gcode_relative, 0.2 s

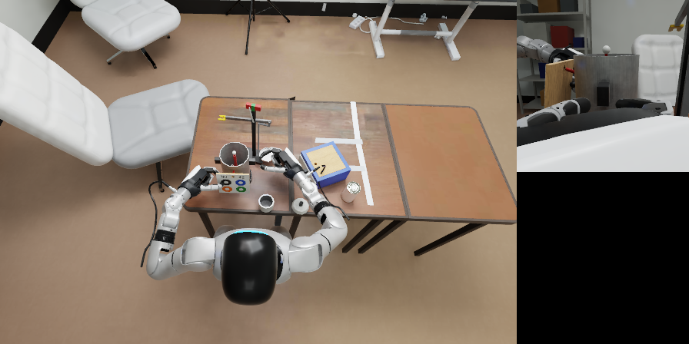R 396 -18 130, -8 99 8, 100 8 -1, 28, tips -20 114 169, -21 154 174, -20 111 95, -39 113 88, -57 125 83. L 309 128 116, 3 -95 -31, 99 8 -14, 7, tips 5 125 165, 4 143 167, 13 112 98, 34 115 95, 53 125 92. Camera -173 -20 1067, 49 1 -87, 4 -100 0

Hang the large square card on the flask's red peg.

T1 G91 G1 X0.0 Y0.0 Z0.0 A0.0 B0.0 C0.0 S35.3
T2 G91 G1 X3.4 Y0.6 Z-0.2 A0.0 B0.0 C0.0 S0.0
